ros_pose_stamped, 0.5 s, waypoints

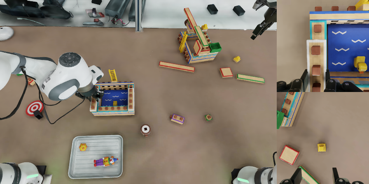R 720 -640 220, 0 0 -100, 60 -80 0, 57. L 378 233 91, 3 -1 -100, 4 -100 1, 32. Camera 11 -1 904, 45 0 -89, 2 -100 1
right_pose: {position: {x: 0.7201, y: -0.6400, z: 0.2204}, orientation: {x: -0.949, y: -0.315, z: 0.002, w: 0.001}}
right_gripper: {position: 0.0570}
left_pose: {position: {x: 0.3778, y: 0.2329, z: 0.0906}, orientation: {x: 1.000, y: 0.018, z: 0.014, w: 0.005}}
left_gripper: {position: 0.0316}

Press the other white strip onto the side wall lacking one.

right_pose: {position: {x: 0.7202, y: -0.6400, z: 0.2204}, orientation: {x: -0.949, y: -0.315, z: 0.003, w: 0.000}}
right_gripper: {position: 0.0576}
left_pose: {position: {x: 0.3787, y: 0.2317, z: 0.0885}, orientation: {x: 1.000, y: 0.017, z: 0.014, w: 0.004}}
left_gripper: {position: 0.0003}
